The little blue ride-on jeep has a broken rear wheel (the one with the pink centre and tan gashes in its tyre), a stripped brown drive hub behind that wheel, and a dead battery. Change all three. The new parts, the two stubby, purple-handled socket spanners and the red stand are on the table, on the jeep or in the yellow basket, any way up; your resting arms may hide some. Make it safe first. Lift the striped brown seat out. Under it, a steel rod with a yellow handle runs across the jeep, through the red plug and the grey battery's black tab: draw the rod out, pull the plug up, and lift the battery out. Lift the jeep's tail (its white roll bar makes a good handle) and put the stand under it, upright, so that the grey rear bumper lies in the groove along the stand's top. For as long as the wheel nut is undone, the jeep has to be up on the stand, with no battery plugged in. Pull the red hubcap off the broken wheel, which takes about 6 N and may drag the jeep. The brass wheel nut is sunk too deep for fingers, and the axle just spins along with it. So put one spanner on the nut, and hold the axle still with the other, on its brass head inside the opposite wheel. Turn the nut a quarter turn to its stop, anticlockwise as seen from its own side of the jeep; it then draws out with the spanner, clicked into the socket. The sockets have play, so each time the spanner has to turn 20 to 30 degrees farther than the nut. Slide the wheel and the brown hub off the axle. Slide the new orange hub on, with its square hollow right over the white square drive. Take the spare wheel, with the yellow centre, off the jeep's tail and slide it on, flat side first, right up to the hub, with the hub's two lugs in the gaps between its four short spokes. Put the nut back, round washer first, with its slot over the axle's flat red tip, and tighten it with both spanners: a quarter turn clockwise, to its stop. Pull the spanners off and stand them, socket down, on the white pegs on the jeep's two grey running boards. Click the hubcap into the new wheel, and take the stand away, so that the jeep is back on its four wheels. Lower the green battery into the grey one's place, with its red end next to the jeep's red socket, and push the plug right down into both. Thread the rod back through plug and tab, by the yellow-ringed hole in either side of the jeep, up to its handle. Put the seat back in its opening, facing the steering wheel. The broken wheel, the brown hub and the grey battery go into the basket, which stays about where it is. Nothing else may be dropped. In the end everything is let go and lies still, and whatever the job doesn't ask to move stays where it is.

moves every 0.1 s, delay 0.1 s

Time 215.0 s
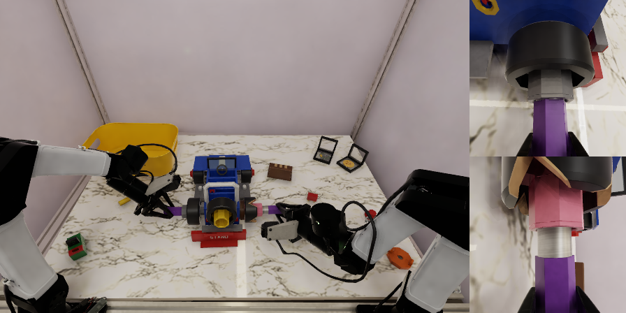C540 R534645365446533578498407537029 L452646359571570490504482402029

R507497502
R507496502
R506496502
R507496502
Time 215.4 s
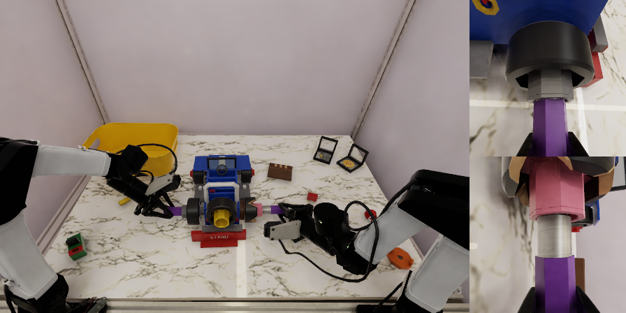C540 R536646366447533578498407538029 L452646359571570490504482402029

R506496501
R507495501
R507495501
R505495501
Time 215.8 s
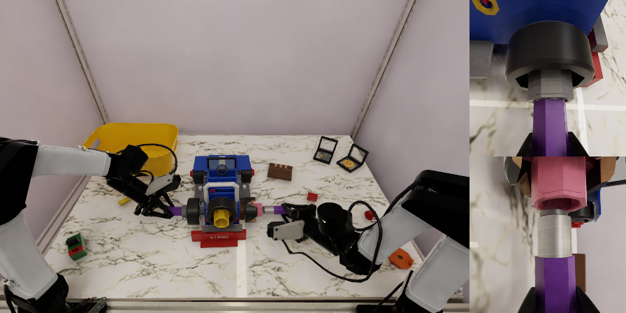C540 R539646366447534578497408538029 L452646359571570490504482402029

R504495501
R503494501
R502494502
R501495502
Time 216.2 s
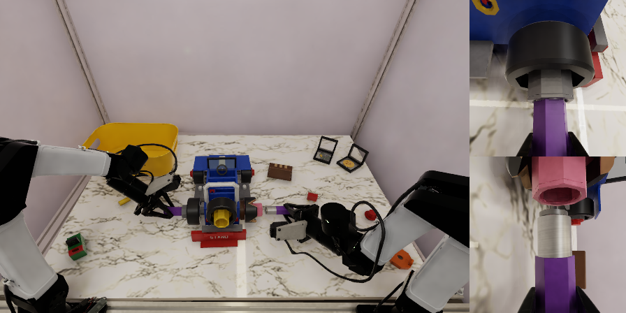C540 R540646365447534578497408538029 L452646359571570490504482402029

R500496502
R500496501
R500496501
R500497501
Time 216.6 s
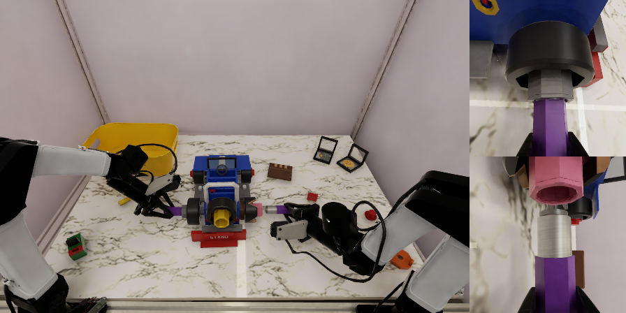C540 R541645366447533578498407538029 L452646359571570490504482402029

R500496502
R500496502
R500496502
R500496502
R500496502
R500496502
R500497501
R499497501
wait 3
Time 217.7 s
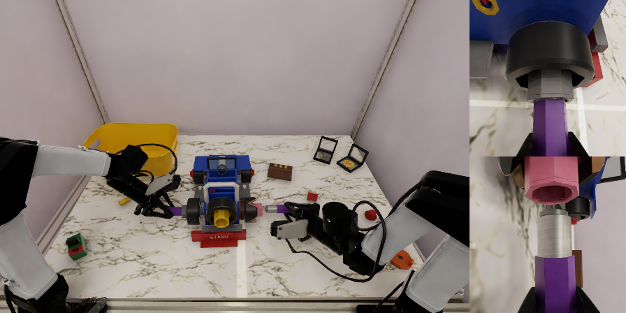C540 R541645366446532578498407537029 L452646359571570490504482402029

R504500499498500498490 L500500500500500500520
R507500497495500496490 L500500500500500500520
R511501495492499494490 L497491502500500500519
R514508493489499492490 L494481504
R514516492486498490490 L492474506
